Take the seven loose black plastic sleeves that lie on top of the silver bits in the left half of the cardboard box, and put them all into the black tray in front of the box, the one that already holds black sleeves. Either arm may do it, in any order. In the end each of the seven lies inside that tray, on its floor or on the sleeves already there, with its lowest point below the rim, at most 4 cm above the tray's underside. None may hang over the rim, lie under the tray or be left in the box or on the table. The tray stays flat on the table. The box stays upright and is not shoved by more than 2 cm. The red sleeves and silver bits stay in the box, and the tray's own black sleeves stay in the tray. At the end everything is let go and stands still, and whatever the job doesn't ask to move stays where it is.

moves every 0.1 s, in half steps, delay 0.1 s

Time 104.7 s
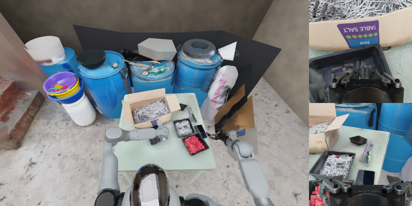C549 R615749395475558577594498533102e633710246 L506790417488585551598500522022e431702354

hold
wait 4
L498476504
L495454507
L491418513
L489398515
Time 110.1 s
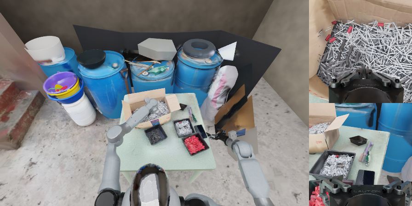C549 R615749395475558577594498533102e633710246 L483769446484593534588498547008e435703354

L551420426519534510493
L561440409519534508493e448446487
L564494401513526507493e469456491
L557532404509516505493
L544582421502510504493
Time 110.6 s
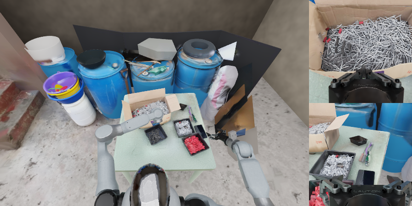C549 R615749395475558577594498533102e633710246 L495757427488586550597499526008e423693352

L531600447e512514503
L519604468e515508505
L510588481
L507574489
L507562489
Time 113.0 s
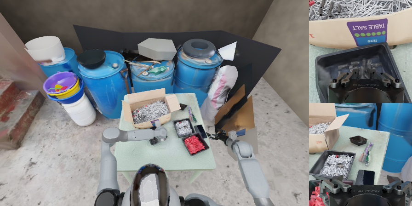C549 R615749395475558577594498533102e633710246 L502790415488585551597500523022e427700353

hold
L498476504
L495454507
L491414513
L487392513
L475378531
L462384542
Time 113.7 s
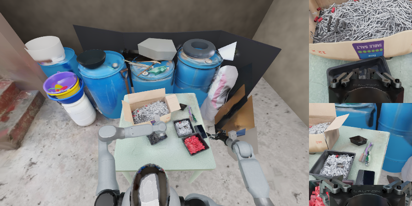C549 R615749395475558577594498533102e633710246 L499771417488585551598501522022e424693352

L434416567496492496500
L418448585491486495500e475476489
L405500592485476493500e494504499
L407532592481470492500
L425566572481470492500
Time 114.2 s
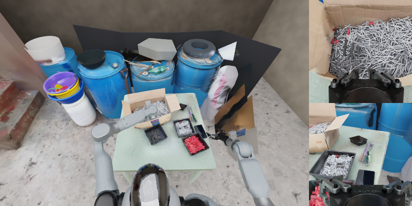C549 R615749395475558577594498533102e633710246 L482759435486590542595500532022e420687350

L442572558485474493500
L462572538489486495500e525566511
L467562530496490498500e513566505
L482546516498494498500
L493530511
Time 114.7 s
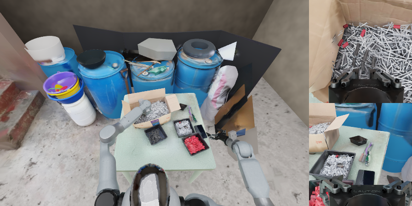C549 R615749395475558577594498533102e633710246 L470776446484594531589500546022e426700353

L497512506
L498504500
hold
hold
L498512502
L496522504498502498500
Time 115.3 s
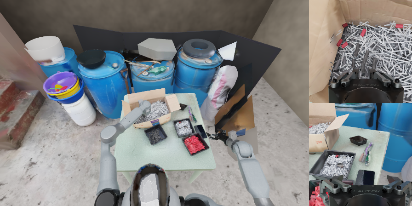C549 R615749395475558577594498533102e633710246 L469779448484594531589500547022e427702353

L494526505
L493522507
L496518504e504524500
L498514502e504524500
L502506500500498498478
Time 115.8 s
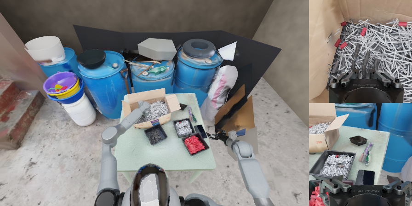C549 R615749395475558577594498533102e633710246 L468784449484594530589500546022e428705353

L502504500500500500478
L500504498500500500487
L500502500500500500493
L500502500500500500493
L500502500500500500493
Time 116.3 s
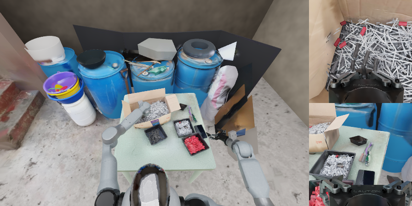C549 R615749395475558577594498533102e633710246 L468785449485594530589500546008e427706353

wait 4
L503480494
L507458489498498500493
L518420482504504502493
L526398477510512501493
L542392460514522503493
L549396445519526506493
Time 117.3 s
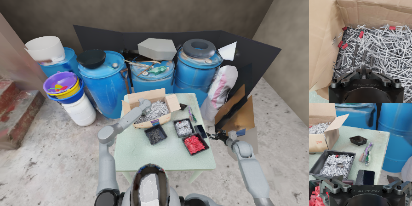C549 R615749395475558577594498533102e633710246 L472768444484592535591500542008e423700352

L571424424519528508493
L581448409519528506493
L583498403513522505493e491466495
L575532406506512503493e512468501
L557576426502508504493
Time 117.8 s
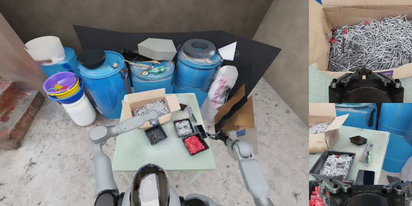C549 R615749395475558577594498533102e633710246 L489756425488585551597499524008e416692350

L545600445
L520608464
L516598476e523514508
L507578489e519502506
L501562494
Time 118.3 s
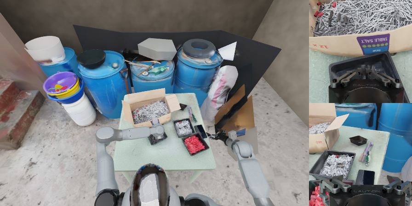C549 R615749395475558577594498533102e633710246 L498781414489585551598499521008e421697352

L500544496
L500532496
L502514500500498500516
L500506500500498500516
L498500502500500500513e504488502
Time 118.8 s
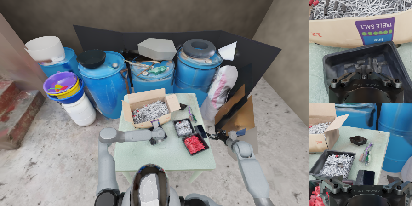C549 R615749395475558577594498533102e633710246 L498790413489585551598500522014e423700352

Le502488500
L498496502
hold
hold
L496478502
L494460505
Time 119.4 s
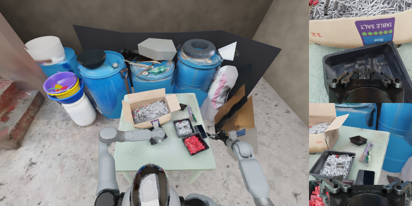C549 R615749395475558577594498533102e633710246 L498789413489585551598500522022e423698352

L493426511
L489406511
L480390524
L471390531
L449408551500498500500
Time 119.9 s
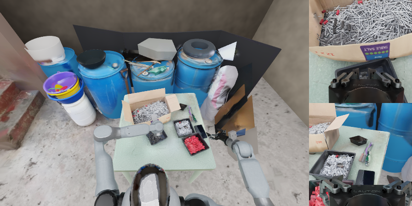C549 R615749395475558577594498533102e633710246 L494768416489585551598500521022e419689350

L432428567498496498500
L416466579492486497500
L412490585485478495500
L416530579481474494500
L421550576481474494500
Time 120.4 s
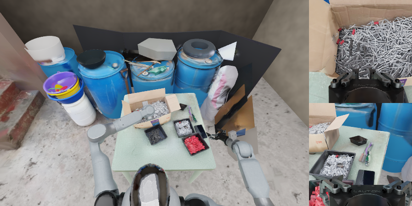C549 R615749395475558577594498533102e633710246 L476758433486590542595501530022e415686348

L437566557483478496500
L450568545490482497500e530560515
L467562530494490499500e519562510
L478554520496494498500
L487534515
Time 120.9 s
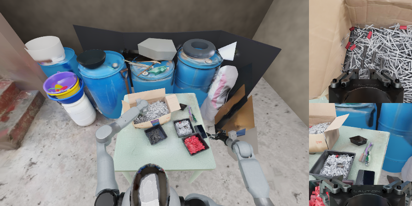C549 R615749395475558577594498533102e633710246 L464775445483594530590502543022e421697352

L489526509
L492512505
L498504502e498516500
Le498514500
hold
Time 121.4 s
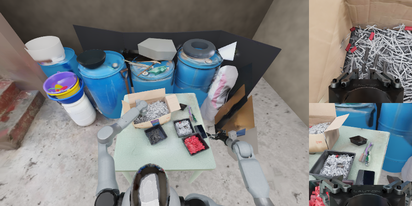C549 R615749395475558577594498533102e633710246 L462779447483594530590502544022e422701352

hold
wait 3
L498510502
L495522507500502498500
L495526507
L491524507
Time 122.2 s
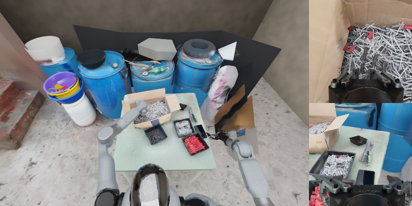C549 R615749395475558577594498533102e633710246 L462781448484594530590501543022e422703352

L494518505
L498514502
L498508502500500502478e500514500
L498504500500500502478e500514498
L502504498500500498487
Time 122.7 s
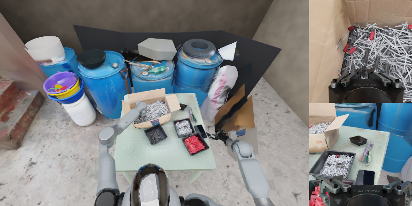C549 R615749395475558577594498533102e633710246 L461784449483594530590502543011e423705352

L502502498500500498493
L500502498500500500493
L500502498500500500493
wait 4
L503480494
L509456489498498500493
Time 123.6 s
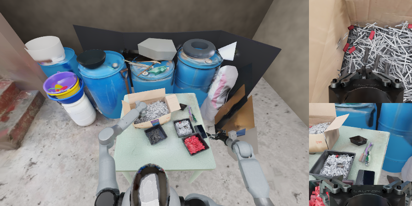C549 R615749395475558577594498533102e633710246 L461784448484594530590502543008e422705352

L522418484504504502493
L530396477510510501493
L546392457516518502493
L557396444521524504493
L578426422521528504493
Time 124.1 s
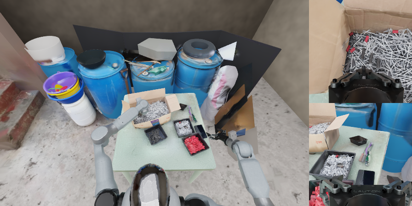C549 R615749395475558577594498533102e633710246 L467762441484591538593501537008e416697350

L587452409521526504493
L590498400513520505493e497462494
L588528401506512503493e519460504
L564570421502506504493
L550600439
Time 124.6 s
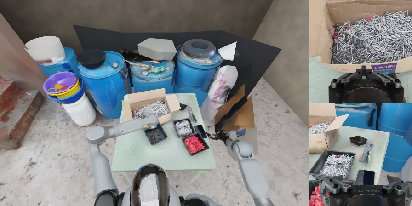C549 R615749395475558577594498533102e633710246 L488759419488585552597499524008e412690348

L528610461
L520602476e523516510
L509584489e521504508
L503566494
L502546498
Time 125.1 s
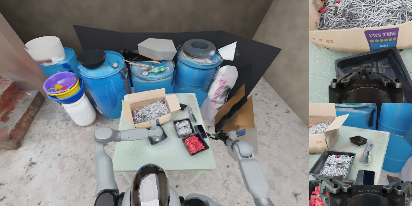C549 R615749395475558577594498533102e633710246 L494784412489585551597499522008e418696351

L502534496
L502514500500500500516
L500508500500500500516
L500500502500500500513e504486502
L500500502e506486501
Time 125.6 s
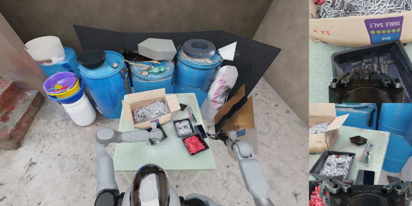C549 R615749395475558577594498533102e633710246 L494790411489585551597500522020e420699351

L500496504
hold
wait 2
L499476506
L497454508
L496414517
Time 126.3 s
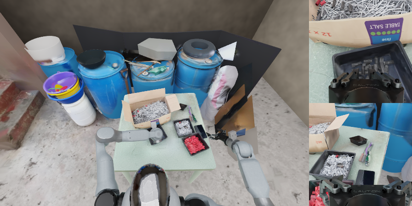C549 R615749395475558577594498533102e633710246 L494787411488585551597500522022e420696351

L494392519
L486378542
L476384557
L459416589498496498500
L451450610494492497500
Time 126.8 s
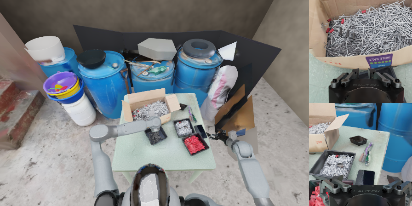C549 R615749395475558577594498533102e633710246 L490761421489586550598500521022e417685349

L442500617485484495500
L445530616481482492500
L451562595481482494500
L456572577485482495500e561572522
L471572551490488497500e548574515
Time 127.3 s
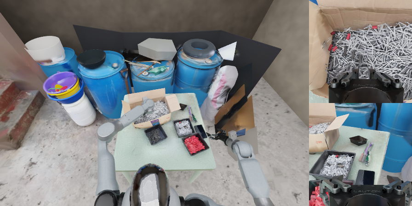C549 R615749395475558577594498533102e633710246 L478766447488592537595500531022e426690352

L477564534494492497500
L488540523
L491530515
L495516507e504522500
L496506502e500518500
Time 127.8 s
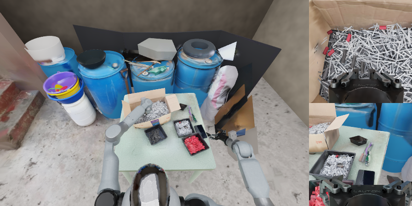C549 R615749395475558577594498533102e633710246 L475779454488594533594500535022e434700354

hold
hold
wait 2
L500510500
L498520502
L498526504
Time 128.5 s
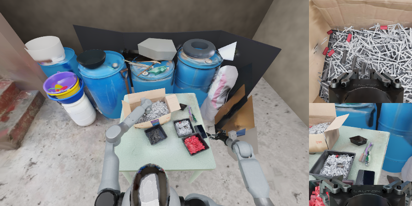C549 R615749395475558577594498533102e633710246 L474780454488594532594500535022e434703354

L495524507
L496518504
L496514502
L498506500500500500478
L498504500498500500478e502512500
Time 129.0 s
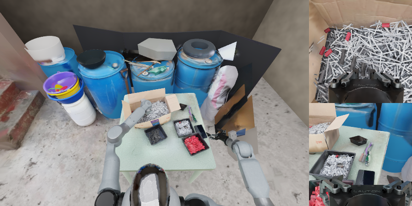C549 R615749395475558577594498533102e633710246 L474784455488594532594500535018e436705354

L500502500498500500486e502512500
L502502500500498498493
L500502500500500498493
L500502500500500500493
hold
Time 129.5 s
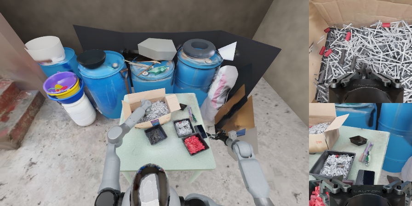C549 R615749395475558577594498533102e633710246 L474785455488594532593500536008e436706354

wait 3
L502480496
L503460492
L513424487504502500493
L520404480506504499493
L540398460512510501493
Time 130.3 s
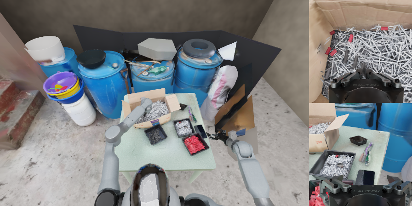C549 R615749395475558577594498533102e633710246 L474774453487594533593501536008e433703354

L552404442517514504493
L570434418519518504493
L581454407519518504493
L582482397515518505493e483466494
L584494399513516505493e502458498
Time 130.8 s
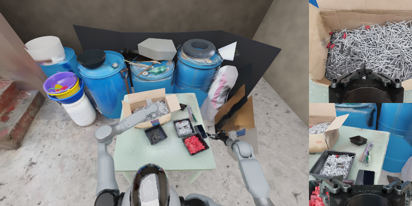C549 R615749395475558577594498533102e633710246 L489756435488587547596499527008e422695352

L572522402507510505493
L572542402
L560572419
L546592439e535508508
L526598461e529506505
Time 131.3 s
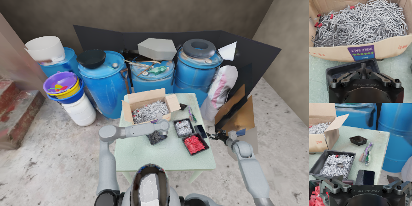C549 R615749395475558577594498533102e633710246 L506767413489585552597499522008e427694353

L514586478
L505576487
L505564489
L504542496
L504530496
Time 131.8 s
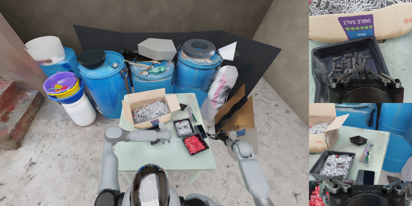C549 R615749395475558577594498533102e633710246 L510787408489585552598500522008e432699354

L502514500500500500516e506494501
L500506498500500500516e504490502
L498498502502500500513
hold
hold
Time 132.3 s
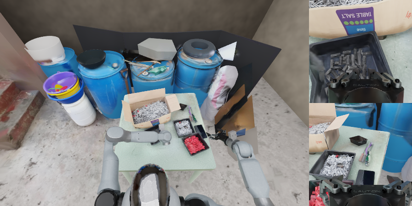C549 R615749395475558577594498533102e633710246 L510790408489585552598500522022e433699354

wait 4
L498476502
L495454507
L491418513
L486396516
L472386539
